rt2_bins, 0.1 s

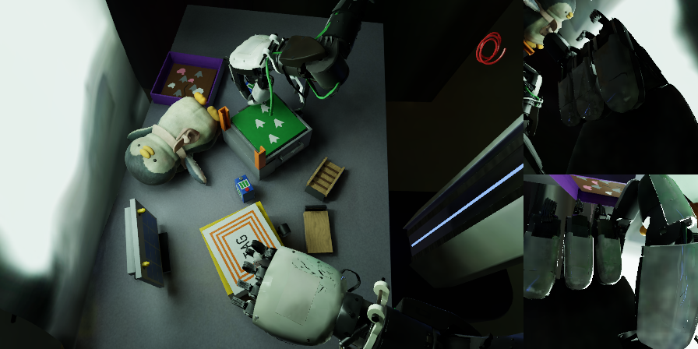R 499 -114 83, 52 38 -76, -62 79 -3, 0, tips 42 85 64, 44 60 68, 24 75 5, 38 73 -10, 51 70 -25. L 437 282 188, 8 -74 -67, 93 -19 31, 35, tips 34 -99 75, 37 -39 78, 22 -73 12, 37 -72 -1, 51 -71 -14. Camera 461 380 678, 1 -46 -89, -100 -2 0

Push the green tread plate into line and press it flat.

0 128 128 128 128 128 128 255 128 128 128 128 128 128 128 128 128 128 128 128 128 128 128 128 128 128 128 128 128 148 128 128 128 128 128 128 128 128 128 128 128 128 128 128 128
